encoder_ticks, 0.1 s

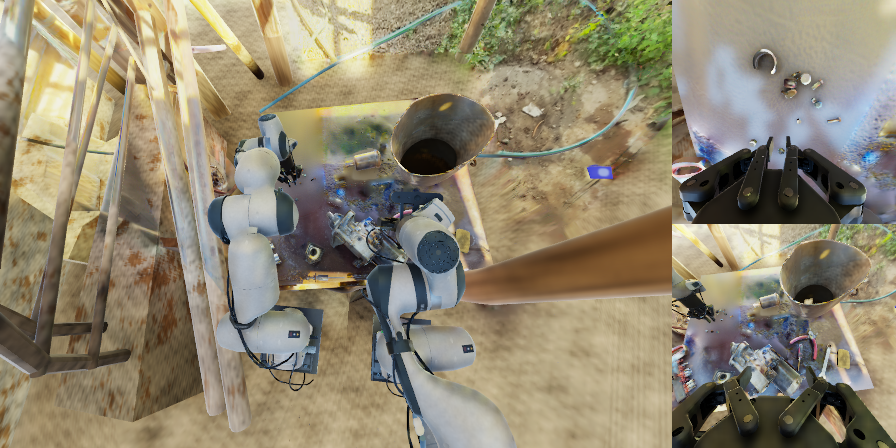R joints 9 -64 5 -163 -2 128 12, 347 -150 397, 49 0 -87, 2 -100 1, 89. L joints 3 45 7 -86 -10 115 -7, 631 304 50, -24 -10 -96, 36 -93 1, 25. Camera 65 -9 1125, 33 7 -94, 10 -99 -4
2155,1325,2104,197,2026,3501,2185,89,2082,2556,2129,1066,1940,3359,1967,25

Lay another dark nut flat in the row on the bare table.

2155,1325,2104,197,2026,3501,2185,89,2044,2548,2134,1032,1942,3457,1920,25
